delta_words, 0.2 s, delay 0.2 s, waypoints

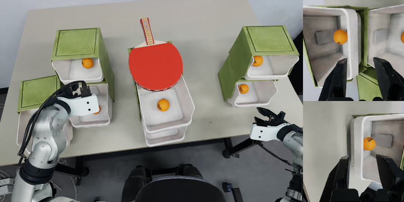R 366 597 240, -21 59 78, -3 -80 60, 34. L -218 486 270, 5 59 81, 3 81 -59, 34. Camera 694, 0 90 44, 100 0 0

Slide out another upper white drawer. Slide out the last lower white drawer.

R right 13 down 16 away 12 tipnear 1 cw 2 tipright 1 close 1 L left 8 up 3 away 8 tipnear 1 ccw 1 tipright 1 close 1
